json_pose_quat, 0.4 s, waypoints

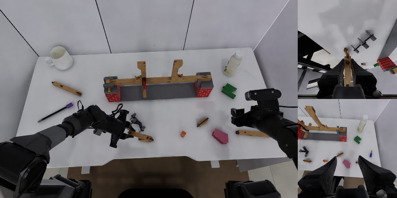R 238 -273 257, 62 9 -78, 14 -99 0, 60. L 210 112 86, 0 -53 -85, 94 -29 18, 18. Camera -5 23 834, 44 2 -90, 1 -100 -2
{"right": {"position": [0.238, -0.273, 0.257], "rotation": [0.024, -0.941, -0.065, -0.332], "gripper": 0.060}, "left": {"position": [0.210, 0.112, 0.086], "rotation": [0.225, 0.788, 0.551, -0.158], "gripper": 0.018}}

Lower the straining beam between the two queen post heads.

{"right": {"position": [0.240, -0.271, 0.257], "rotation": [0.025, -0.942, -0.062, -0.329], "gripper": 0.058}, "left": {"position": [0.220, 0.106, 0.098], "rotation": [0.251, 0.669, 0.671, -0.198], "gripper": 0.000}}
